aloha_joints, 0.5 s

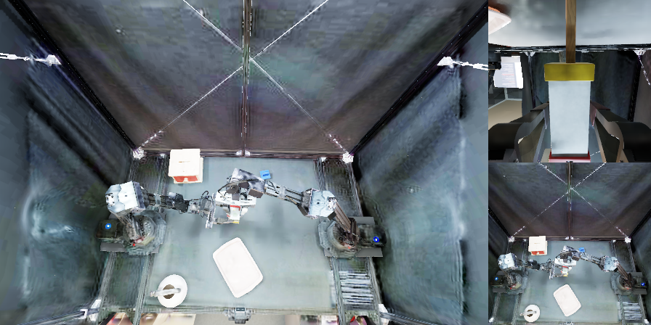R joints -14 33 -48 22 107 88, 42 30 238, -36 2 -93, 10 99 -2, 36. L joints 25 12 57 35 -66 -12, 66 46 127, -14 -99 -10, 99 -14 1, 43. Camera -175 8 1144, 44 -1 -90, 1 -100 2
[0.437, 0.202, 0.990, 0.615, -1.157, -0.212, 0.70, -0.251, 0.581, -0.845, 0.383, 1.867, 1.539, 0.59]

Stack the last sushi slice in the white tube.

[0.437, 0.202, 0.990, 0.615, -1.157, -0.212, 0.00, -0.285, 0.593, -0.834, 0.380, 1.838, 1.528, 0.00]
